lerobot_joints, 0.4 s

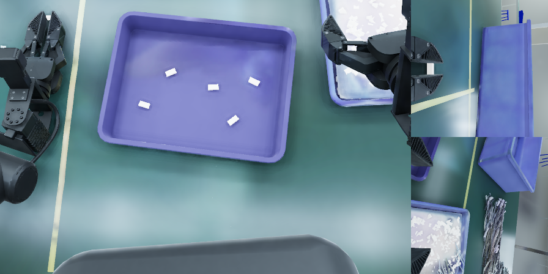R joints 0 -18 -8 -143 -48 82 -24, 480 -215 215, 81 14 -58, 17 -98 1, 108. L joints -26 42 -70 -60 62 -35 19, 572 346 18, 98 1 -22, 1 -100 0, 19. Camera 138 -17 853, 23 6 -97, 2 -100 -5
{"right_j1.pos": -0.5, "right_j2.pos": -17.6, "right_j3.pos": -8.2, "right_j4.pos": -142.9, "right_j5.pos": -47.8, "right_j6.pos": 82.5, "right_j7.pos": -23.9, "right_grip.pos": 100, "left_j1.pos": -25.9, "left_j2.pos": 42.5, "left_j3.pos": -69.6, "left_j4.pos": -60.3, "left_j5.pos": 62.4, "left_j6.pos": -35.0, "left_j7.pos": 19.0, "left_grip.pos": 18}

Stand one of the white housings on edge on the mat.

{"right_j1.pos": -0.5, "right_j2.pos": -17.6, "right_j3.pos": -8.2, "right_j4.pos": -142.9, "right_j5.pos": -47.8, "right_j6.pos": 82.5, "right_j7.pos": -23.9, "right_grip.pos": 100, "left_j1.pos": -25.8, "left_j2.pos": 42.3, "left_j3.pos": -69.6, "left_j4.pos": -60.1, "left_j5.pos": 62.3, "left_j6.pos": -35.2, "left_j7.pos": 19.0, "left_grip.pos": 31}
